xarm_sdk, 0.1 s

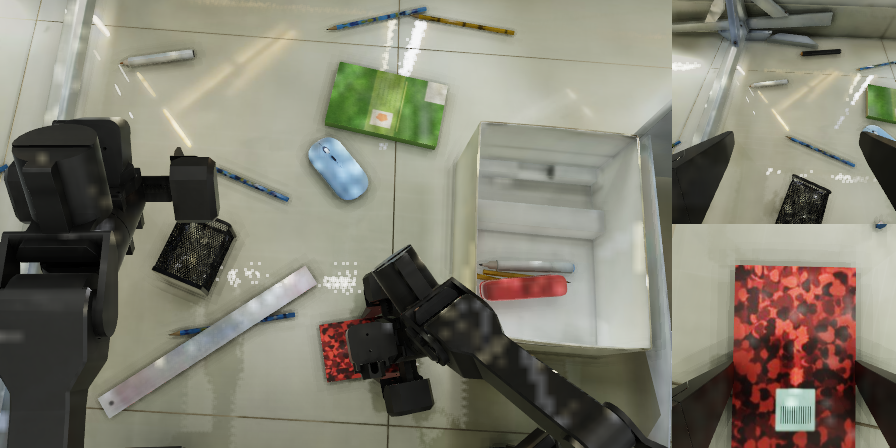R 170 -42 14, -5 36 -93, 99 15 1, 76. L 348 232 291, 76 1 -65, 1 -100 -1, 86. Camera 109 53 883, 27 -5 -96, -2 -100 5
right.set_servo_cartesian([169.8, -42.4, 14.5, 179.7, -21.3, 98.8])
right.set_gripper_position(752)
left.set_servo_cartesian([347.7, 232.1, 290.8, -179.4, -49.3, -0.1])
left.set_gripper_position(848)

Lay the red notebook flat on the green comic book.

right.set_servo_cartesian([171.9, -42.7, 31.6, 179.7, -21.2, 98.5])
right.set_gripper_position(351)
left.set_servo_cartesian([347.7, 232.1, 290.9, -179.2, -49.4, -0.2])
left.set_gripper_position(850)
